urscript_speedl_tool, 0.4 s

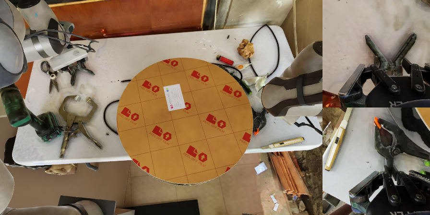R 373 740 322, 0 100 0, -69 0 72, 16. L -409 746 534, 0 100 0, -86 0 -51, 63. Camera 763, -4 91 41, 100 5 0

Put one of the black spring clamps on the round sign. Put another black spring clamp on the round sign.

speedl(in_tool([0.001, -0.015, -0.099, 0.00, 0.00, 0.00]), a=5) # right
rq_move(254) # right
speedl(in_tool([0.022, -0.017, -0.100, 0.00, 0.00, 0.00]), a=5) # left
rq_move(188) # left
